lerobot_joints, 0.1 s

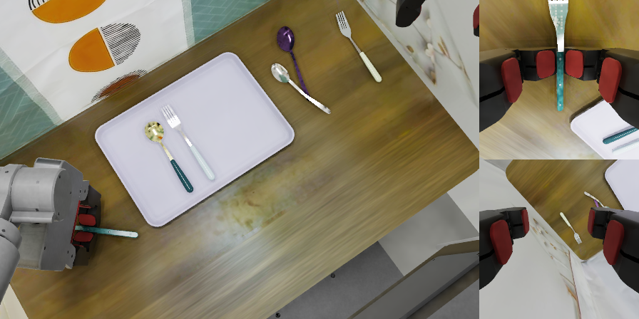R joints 55 101 56 46 -150 -108 26, 380 -387 330, -1 3 -100, 67 74 2, 106. L joints -44 95 -118 82 21 56 -85, 488 334 4, 1 1 -100, 72 -69 0, 2. Camera 222 128 1032, 20 -14 -97, -56 -83 0
{"right_j1.pos": 54.9, "right_j2.pos": 101.3, "right_j3.pos": 55.8, "right_j4.pos": 45.8, "right_j5.pos": -150.0, "right_j6.pos": -107.7, "right_j7.pos": 26.1, "right_grip.pos": 100, "left_j1.pos": -43.9, "left_j2.pos": 94.6, "left_j3.pos": -118.2, "left_j4.pos": 82.4, "left_j5.pos": 21.2, "left_j6.pos": 55.8, "left_j7.pos": -84.8, "left_grip.pos": 2}

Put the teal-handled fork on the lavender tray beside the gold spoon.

{"right_j1.pos": 54.9, "right_j2.pos": 101.3, "right_j3.pos": 55.8, "right_j4.pos": 45.8, "right_j5.pos": -150.0, "right_j6.pos": -107.7, "right_j7.pos": 26.1, "right_grip.pos": 100, "left_j1.pos": -45.6, "left_j2.pos": 94.3, "left_j3.pos": -118.5, "left_j4.pos": 82.9, "left_j5.pos": 20.7, "left_j6.pos": 56.7, "left_j7.pos": -84.7, "left_grip.pos": 0}
